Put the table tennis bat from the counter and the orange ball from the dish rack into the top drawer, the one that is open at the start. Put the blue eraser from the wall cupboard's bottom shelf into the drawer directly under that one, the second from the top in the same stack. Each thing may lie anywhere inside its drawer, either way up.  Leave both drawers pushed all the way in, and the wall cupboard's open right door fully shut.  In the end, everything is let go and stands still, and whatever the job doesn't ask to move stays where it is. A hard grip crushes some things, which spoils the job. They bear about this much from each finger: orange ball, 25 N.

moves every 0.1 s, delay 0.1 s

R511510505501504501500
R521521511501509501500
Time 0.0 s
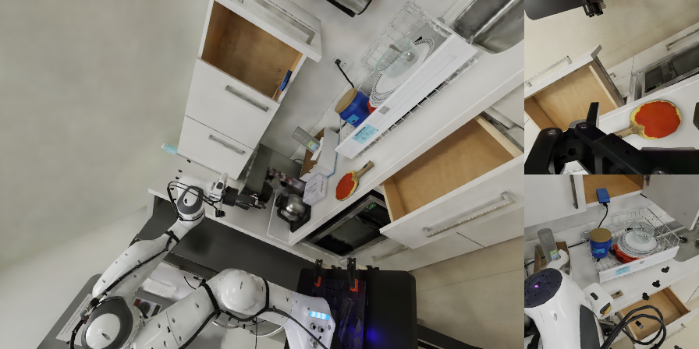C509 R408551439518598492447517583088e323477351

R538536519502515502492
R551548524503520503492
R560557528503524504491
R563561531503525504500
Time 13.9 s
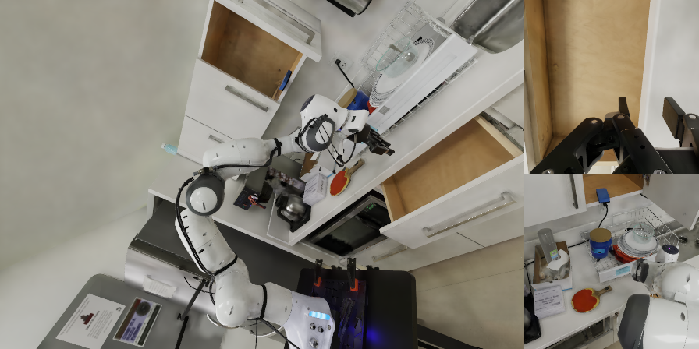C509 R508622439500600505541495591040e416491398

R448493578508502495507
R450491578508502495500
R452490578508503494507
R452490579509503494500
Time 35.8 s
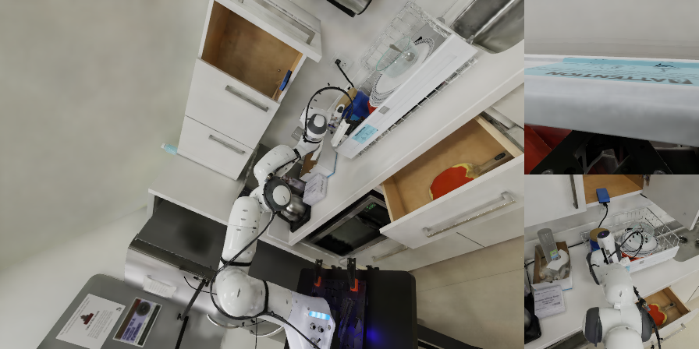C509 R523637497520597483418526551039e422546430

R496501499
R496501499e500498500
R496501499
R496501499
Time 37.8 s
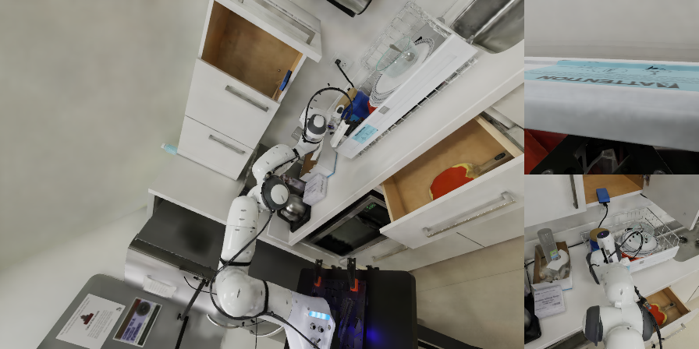C509 R521636498519597484418524551039e422541430

R492432508
R490425507500500499500
R487423505502500498500
R485424502503501498500
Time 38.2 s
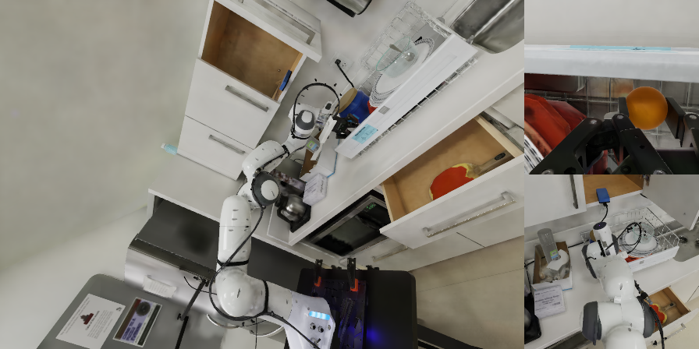C509 R518619502519597485417524551039e420530429

R485432498504501498500
R486439496504501497500
R491459494503500498500
R496475494503500498500
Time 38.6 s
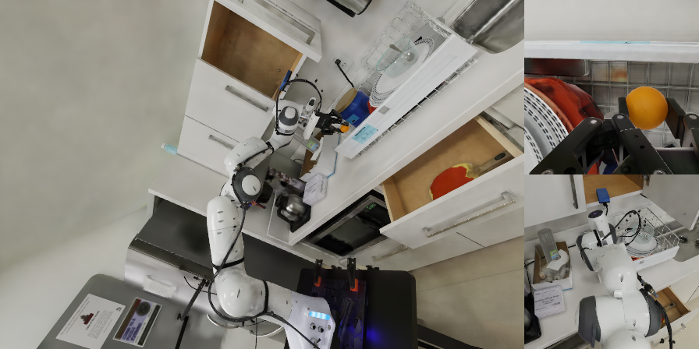C509 R514603503520597487418524552039e418517427

R501487496503500498500
R505493498503500498500
R507493500503500498500
R507491502503500498500
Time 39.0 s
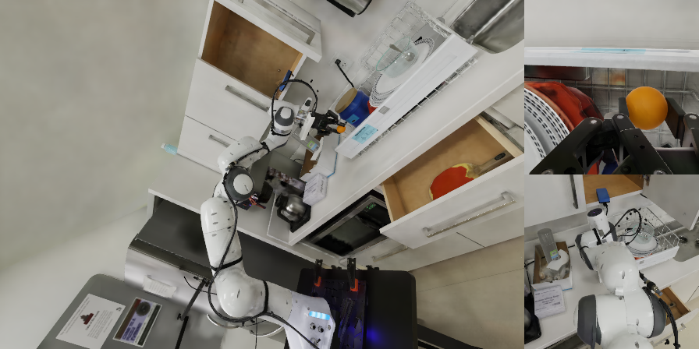C509 R512601501520597487418524552039e417511425

R506490502503500498500
R504492501
R502495500
hold
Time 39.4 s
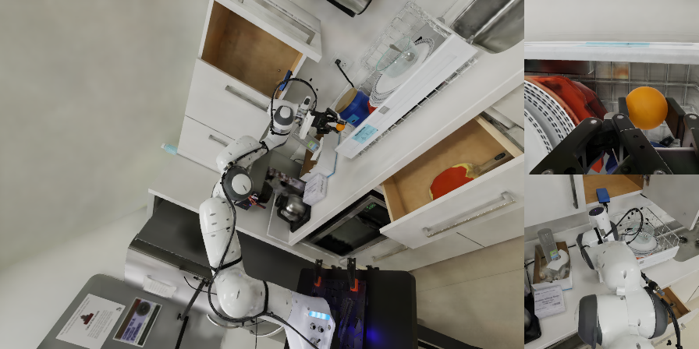C509 R514598502522597490419524553039e416510424

hold
R500502501
R501502501
hold
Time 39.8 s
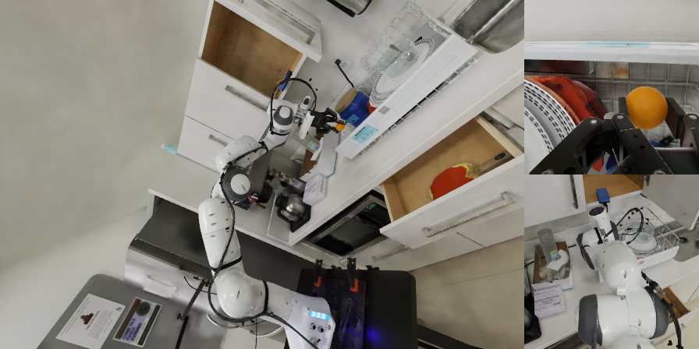C509 R514598501522597490419524553039e416510424

hold
hold
hold
hold
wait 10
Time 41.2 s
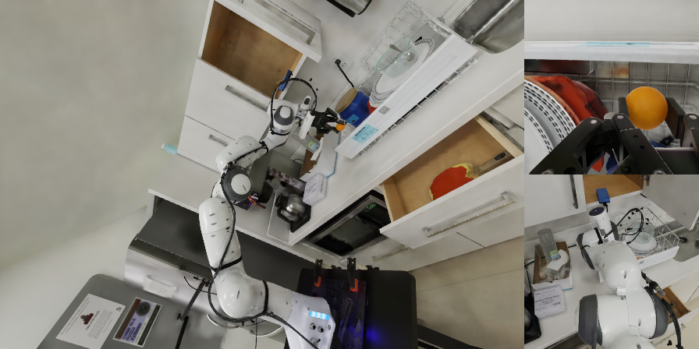C509 R514599502522597490419524553039e417510424

hold
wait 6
R493497486501505500500
R487495474503510500500
R477492455505518500500
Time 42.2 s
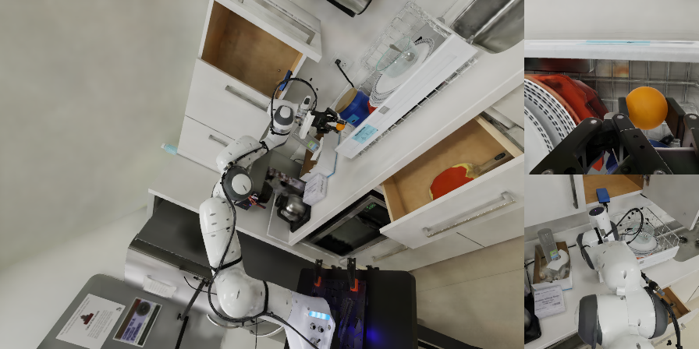C509 R514599501522597490419524554039e416508423

R467488438507525500500
R458492426508531501500
R451497420508535501500
R446511420507538502500
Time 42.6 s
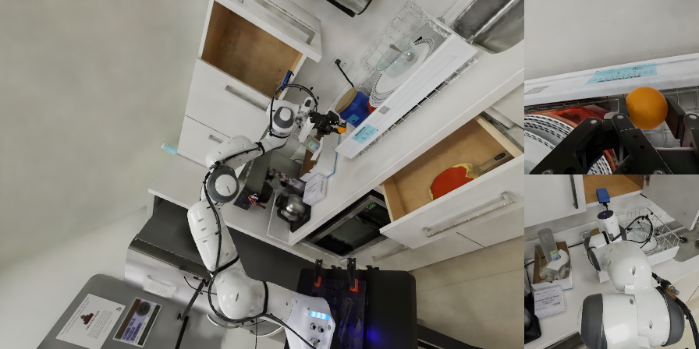C509 R510598486519598492436518574039e413497416

R444522422507541503500
R444531425507542504500
R446534428507543504500
R448534429507544504500
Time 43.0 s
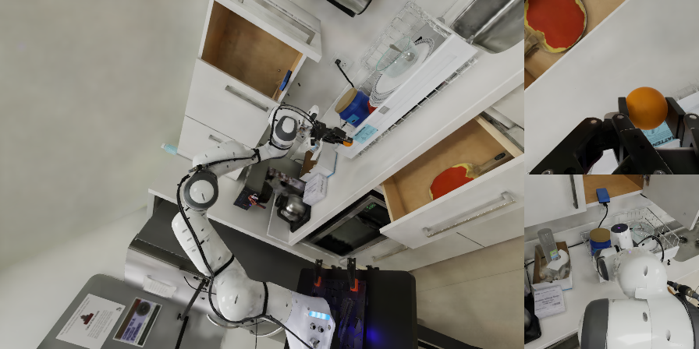C509 R500607466511599492469511594039e407487408

R450533431507544504500
R450532432507544504500
R451531433507544504500
R454534439506541504500
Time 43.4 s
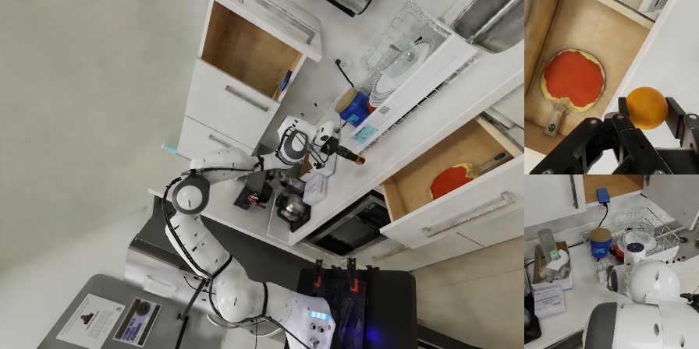C509 R490619446503600495510505599039e406483403

R457536445505537503500
R464544459504528502500
R470551471503520501500
R477562484502512500500
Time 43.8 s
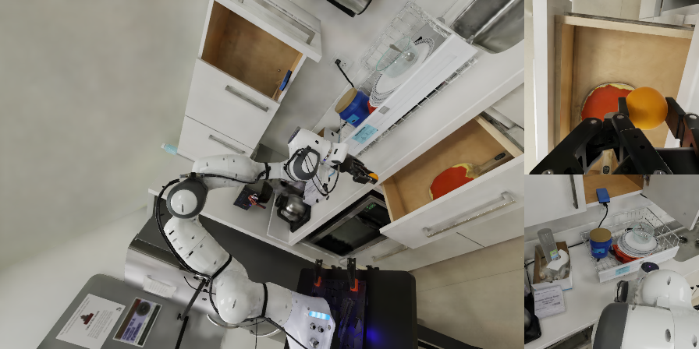C509 R482631432499600498538502592039e408484400

R484571492501508500500
R488578497501505500500
R492581500501504500500
R497578502501504500500
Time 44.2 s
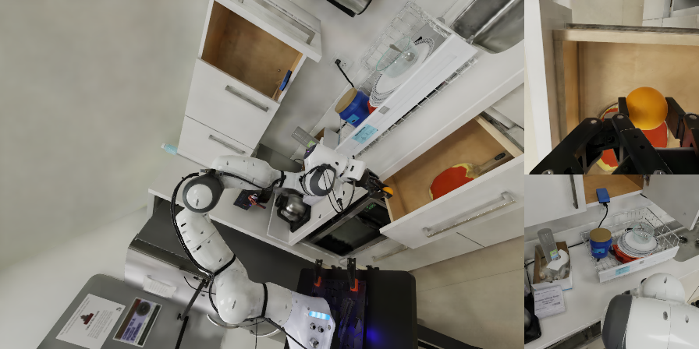C509 R478651429499600499541501591039e416494403

R500575504500504500500
R501564504500504500500
R502555505501503500500
R501542505501503500500
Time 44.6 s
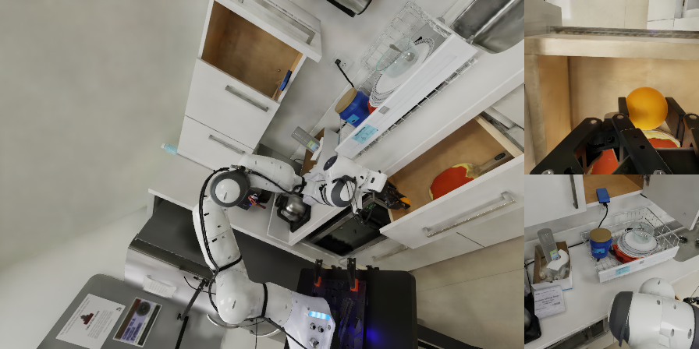C509 R478671429498600499542502591039e425508407

R500532505501503499500
R500519504501503499500
R499509503501503499500
R498503503501503500500
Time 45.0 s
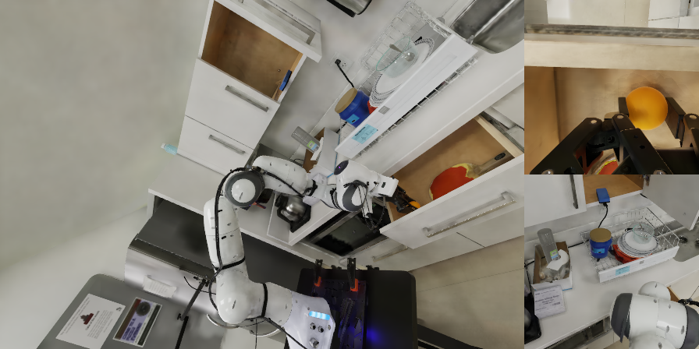C509 R479679430499600499542501591039e428516408

R497500503501503500500
R495499502500503500500
R494500502500503500500
R494500502500503500500
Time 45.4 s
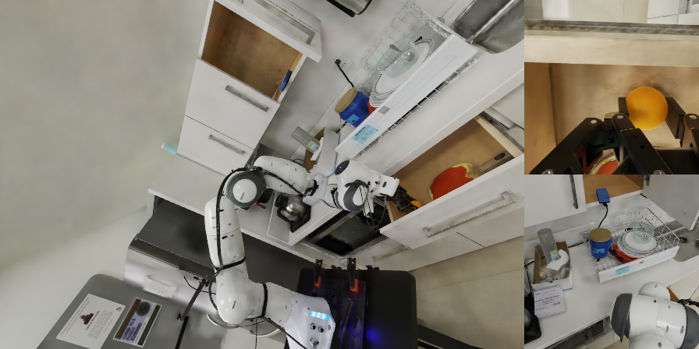C509 R479679430499600499542501591039e429517408

R494500501
R495499501
R495499500
R495499500
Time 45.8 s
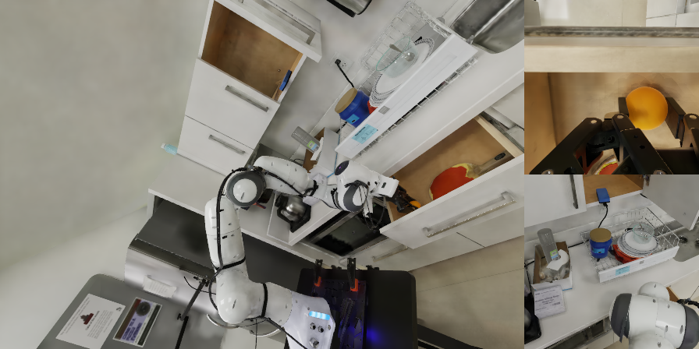C509 R479680430499600499544501590039e429517409

R495499500
R495499500
R495499500500500501513
R495499500500500501513
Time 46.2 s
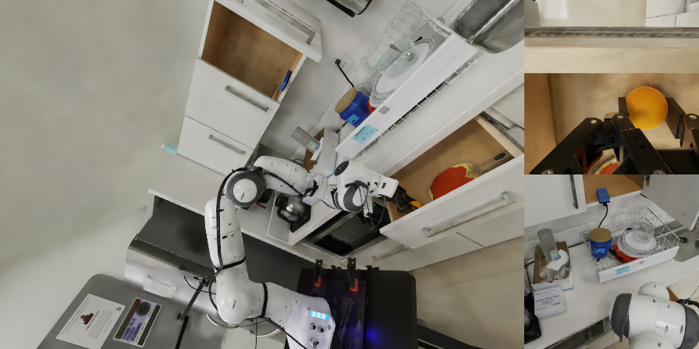C509 R479680430500600499544501590042e429517409

R496499500500500501510
R500498500
R503497500
R503497500
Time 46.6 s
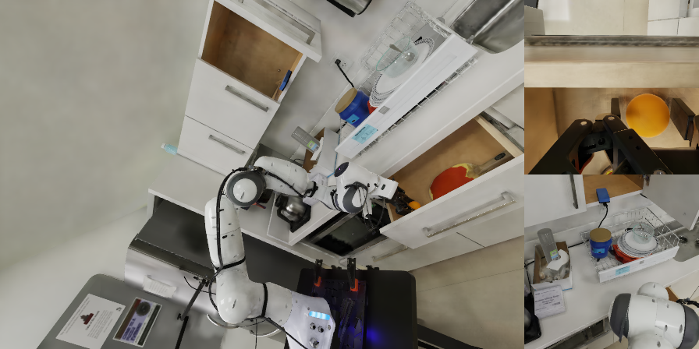C509 R477680430499600499544501590052e428517409

R503497500
R503497500
R502498499
hold
hold
